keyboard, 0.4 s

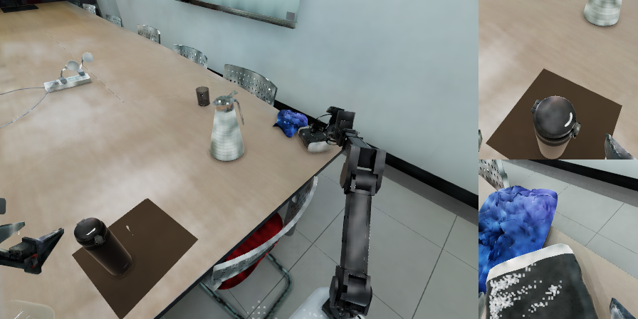R 387 607 847, -5 47 88, 96 27 -9, 86. L -385 385 212, 16 51 84, 98 -2 -17, 86. Camera 696, 0 69 73, 100 0 0

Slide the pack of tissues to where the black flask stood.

R> a1 f49 w19 i2 e1 j2
